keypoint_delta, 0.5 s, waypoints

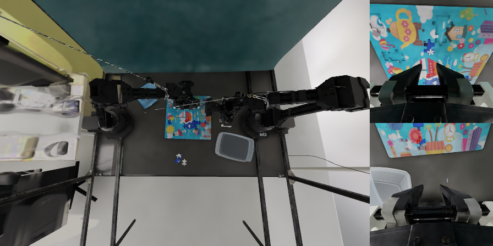R 203 683 178, 1 100 0, 8 -1 100, 34. L -6 759 248, 0 100 -1, 100 0 -1, 31. Camera 807, -2 98 20, 100 2 0

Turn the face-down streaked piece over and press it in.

R500500500499500496500500505 L491491297503500498495500505
